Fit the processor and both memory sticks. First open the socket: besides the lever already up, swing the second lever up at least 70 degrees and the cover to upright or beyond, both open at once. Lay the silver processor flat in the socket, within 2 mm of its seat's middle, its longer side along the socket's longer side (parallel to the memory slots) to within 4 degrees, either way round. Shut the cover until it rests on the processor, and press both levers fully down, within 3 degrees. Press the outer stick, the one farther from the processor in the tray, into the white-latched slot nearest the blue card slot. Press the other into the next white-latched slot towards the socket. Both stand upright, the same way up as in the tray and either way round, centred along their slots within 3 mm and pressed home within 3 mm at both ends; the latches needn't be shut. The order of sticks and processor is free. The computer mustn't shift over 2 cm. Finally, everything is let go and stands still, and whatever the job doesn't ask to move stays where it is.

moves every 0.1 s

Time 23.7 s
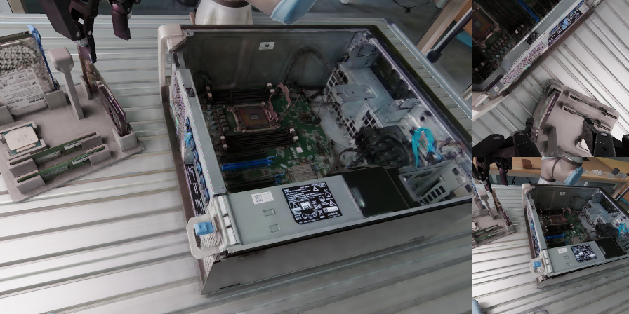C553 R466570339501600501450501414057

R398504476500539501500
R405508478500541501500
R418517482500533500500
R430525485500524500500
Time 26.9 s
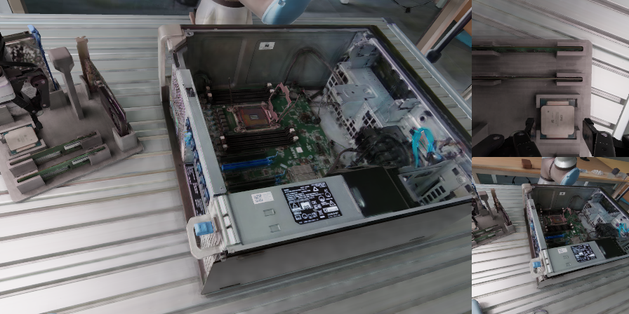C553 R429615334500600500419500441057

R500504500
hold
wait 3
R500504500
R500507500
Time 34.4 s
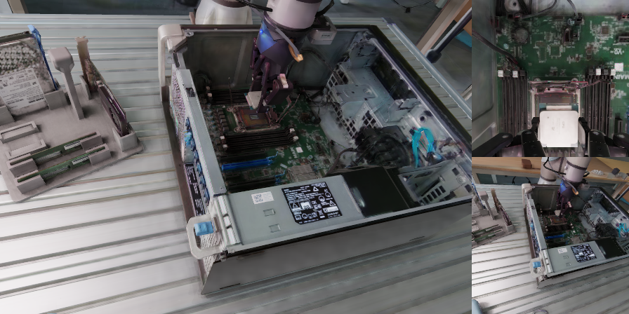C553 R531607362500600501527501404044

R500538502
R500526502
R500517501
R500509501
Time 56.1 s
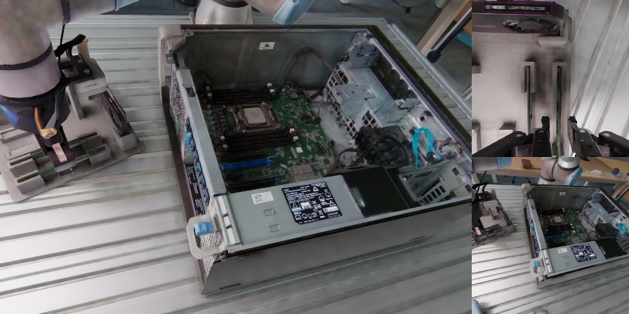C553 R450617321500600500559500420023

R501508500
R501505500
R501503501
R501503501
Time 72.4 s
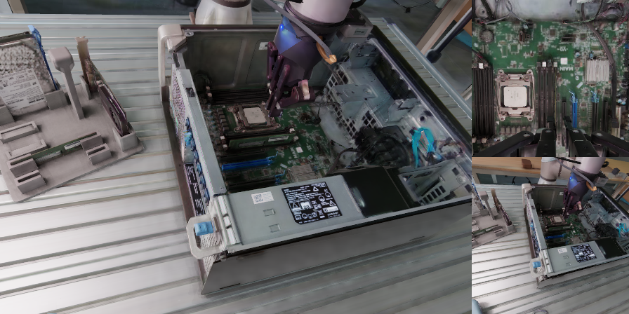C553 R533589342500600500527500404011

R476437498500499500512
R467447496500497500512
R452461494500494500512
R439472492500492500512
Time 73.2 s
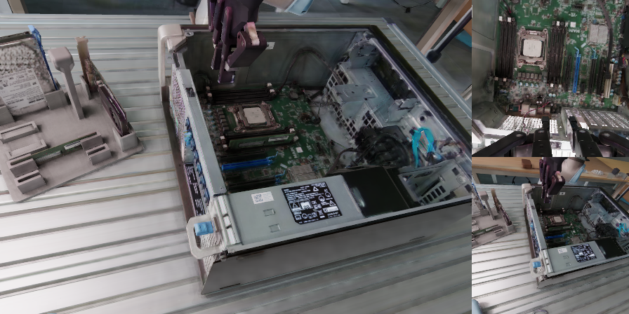C553 R506572338500600500538500407023

R397499486500488500500
R396500486500488500500
R395500485500488500500
R395500485500488500500
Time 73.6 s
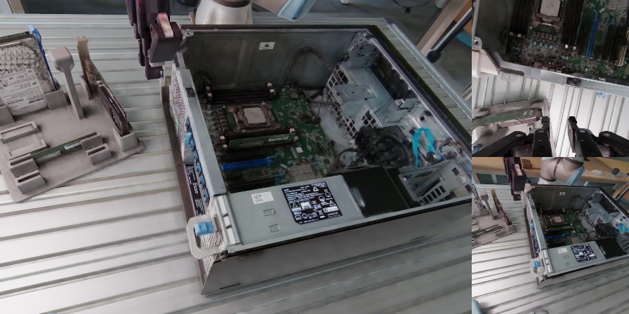C553 R481572334500600500547500412023

R400503486500488500500
R405505487500487500500
R417513489500489500500
R428521490500490500500
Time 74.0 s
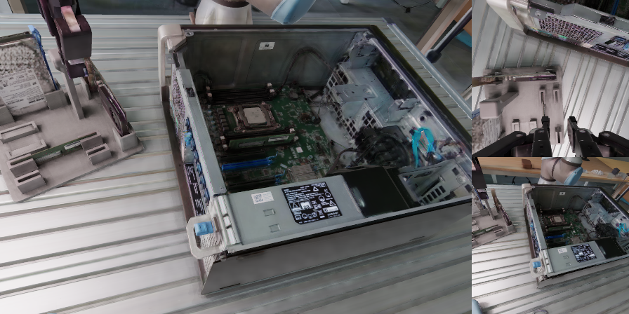C553 R459573331500600500555501417023

R443533492500493500500
R455543494500496500500
R469558496
R479569497
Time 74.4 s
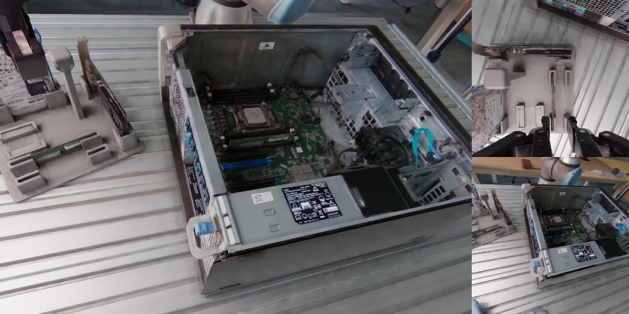C553 R447582329499600500559501419023

R488573499
R494573500
R498567501
R499561501
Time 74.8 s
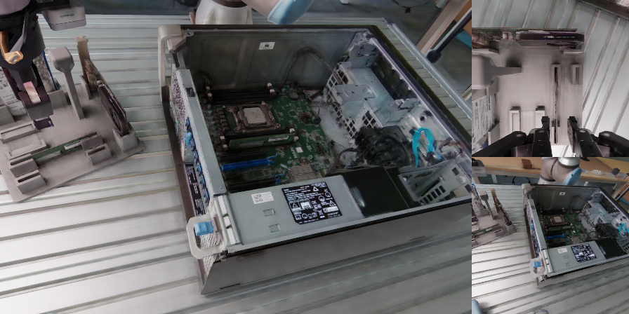C553 R445599328499600500559501419023

R500550501
R500541501
R501528501
R501518501
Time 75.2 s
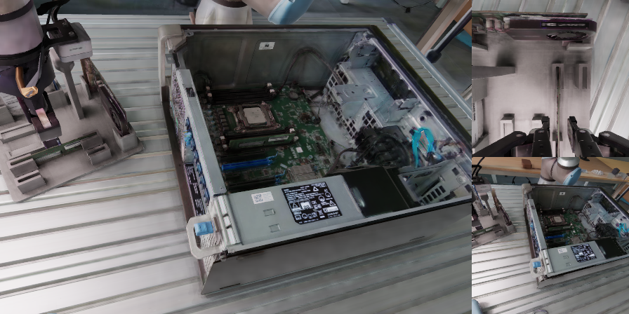C553 R445609329499600500559501419023

R501510501
R501506501
R500504500
R500502500
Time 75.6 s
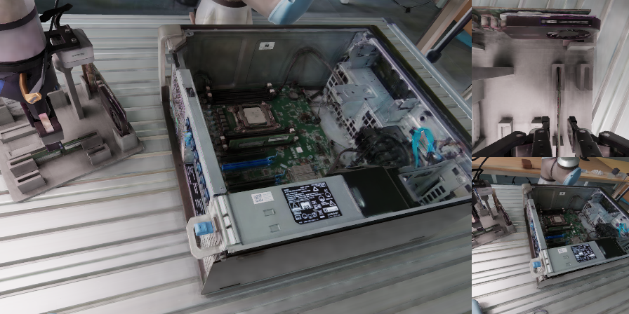C553 R445611329500600500559501419023

hold
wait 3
R500504500
R500508499
R500513499
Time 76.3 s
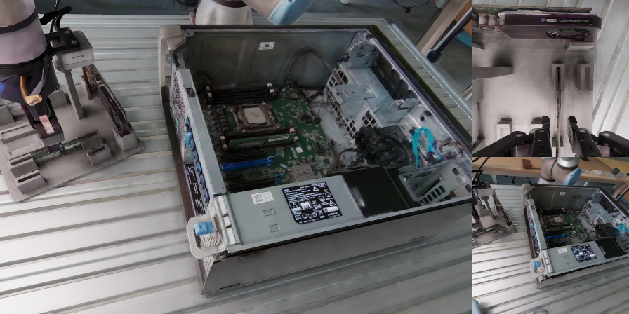C553 R445612329500600500559501419023

R500518499
R501520500
R501520500
R501515500
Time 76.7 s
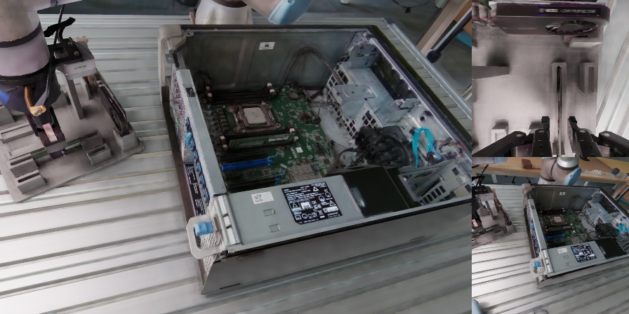C553 R445616329500600500559500419023

R501510500
R501506500
R501503500
hold
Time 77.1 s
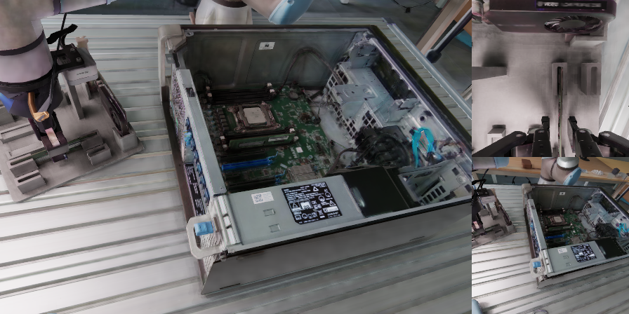C553 R445618329500600500559500419023

hold
R500500500500500500478
R500499500500500500478
R499499500500500500478
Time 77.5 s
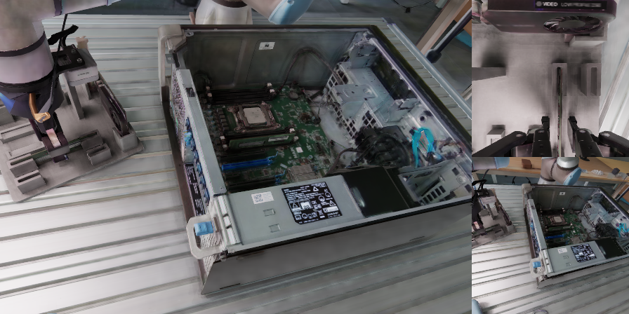C553 R445619329500600500559500419017

hold
R499499500500500500490
hold
hold
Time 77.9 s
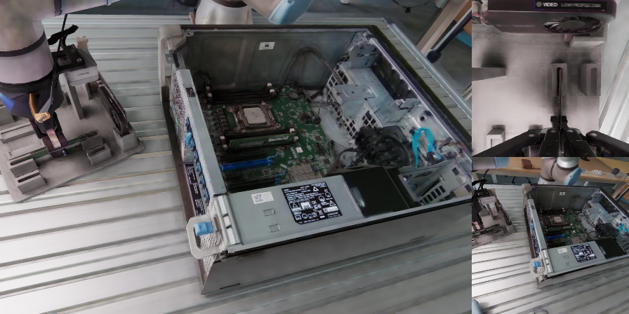C553 R445618329500600500559500419002

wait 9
R500495500
R500489500
R501482500
R501477500
R501471500
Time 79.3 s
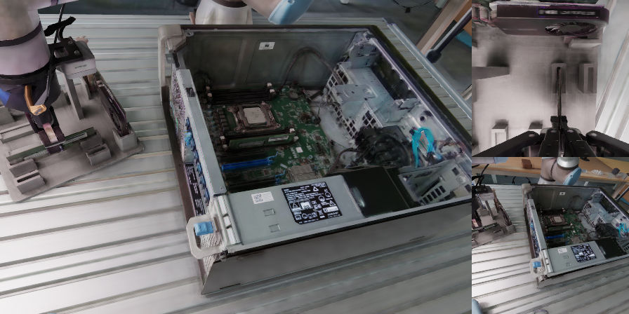C553 R445615329500600500559500419002

R501466500
R501450500
R501436500
R501421501
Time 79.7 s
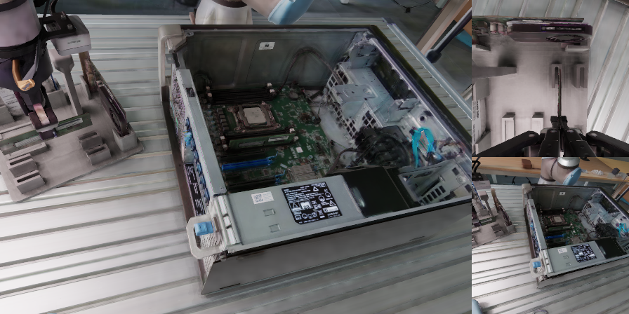C553 R445604328500600500559500419002

R501410501
R505411502
R510415503
R520429505
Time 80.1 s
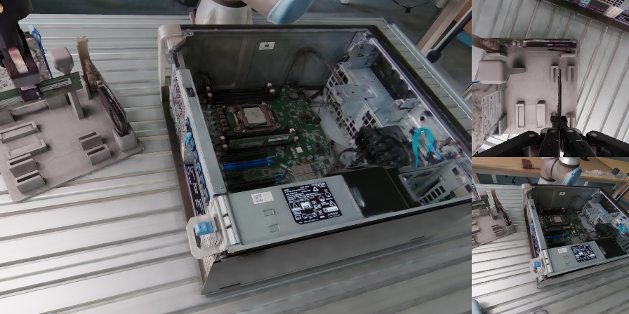C553 R445583329500600500559500419002

R529440507500502499499
R544456510500504499499
R556468512500507499499
R573480516500509500499
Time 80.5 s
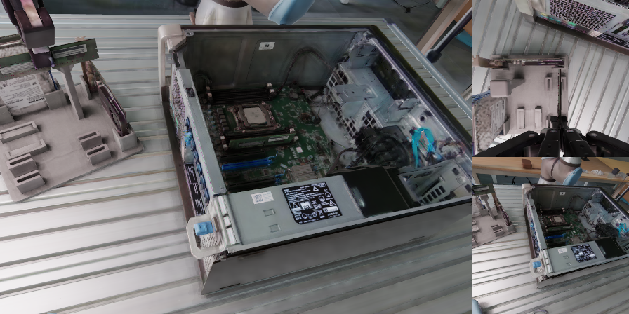C553 R454570330500600500557500418002

R586490519500510500499
R596496521500510500499
R602499523501511500499
R605500524501511499499
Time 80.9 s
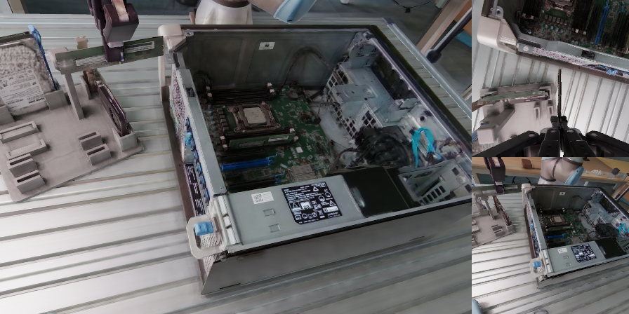C553 R476568335500600500549500413002

R606501524501511499499
R606501525501511499499
R606502525500511500499
R602503524500511500499
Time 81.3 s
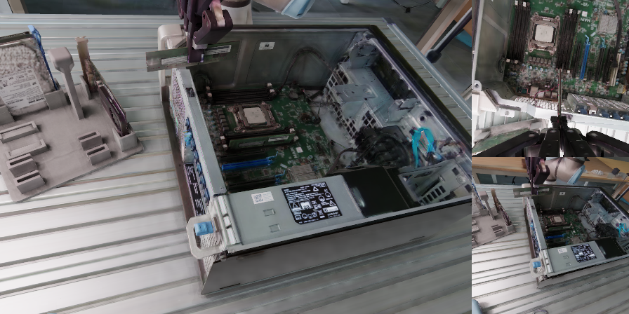C553 R502568340500600500541500409002

R597505523500511500499
R584512521501510500499
R573518518501509500499
R557530514501506500499
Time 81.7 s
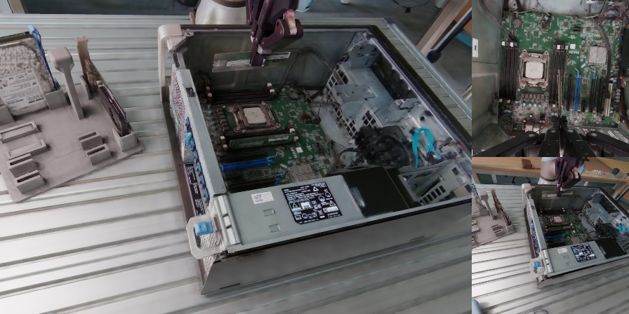C553 R522570345500600500533500406002

R545541511500504500499
R531557508
R520570506
R511573504
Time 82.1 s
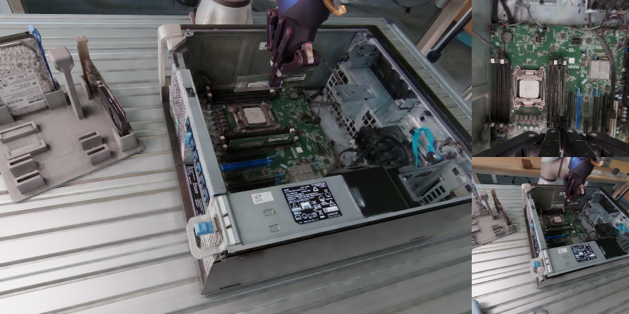C553 R531582347500600500531500405002

R506573503
R503567503
R502562502
R501551502
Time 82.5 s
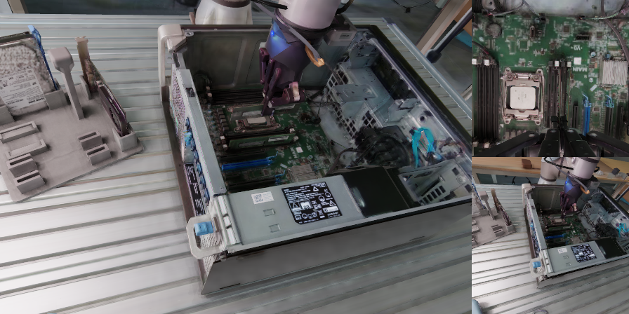C553 R532598347500600499531499405002

R501542502
R501533502
R501527502
R501519502
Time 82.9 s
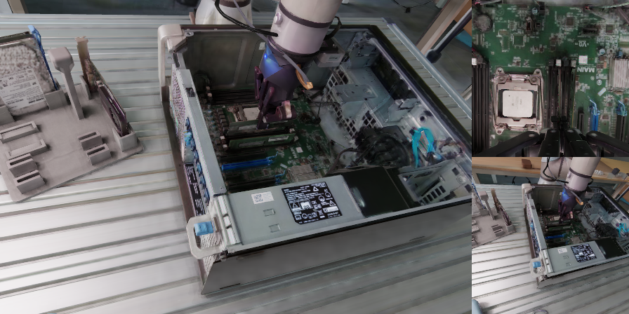C553 R532607347500600499531499405002

R501512502
R501507502
R500504502
R500503502
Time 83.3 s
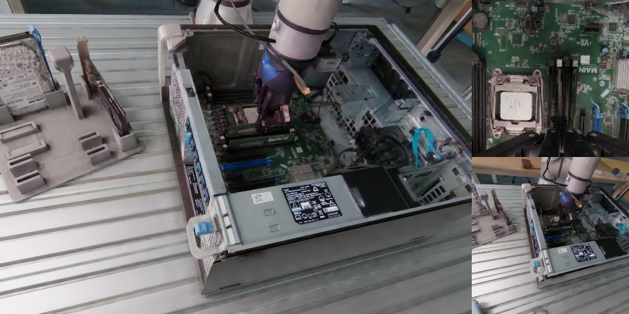C553 R532608347500600499531499405002

R500503502
R500502501
hold
hold
